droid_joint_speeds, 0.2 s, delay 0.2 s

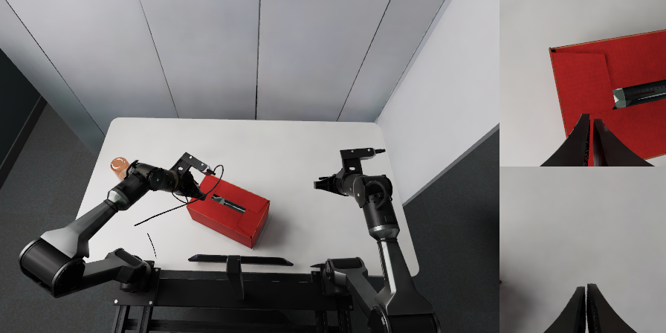R joints 4 53 -51 0 61 0, 229 -289 257, 53 4 -85, 7 -100 0, 0. L joints -28 71 -48 -15 46 12, 237 136 188, 32 -34 -89, -54 -84 12, 0. Camera -158 -40 978, 51 1 -86, 2 -100 0

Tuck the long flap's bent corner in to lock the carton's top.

[0.00, 0.00, 0.00, 0.00, 0.00, 0.00, 0.44, -0.12, -0.35, -0.21, 0.31, 0.32, -0.21, 0.43]
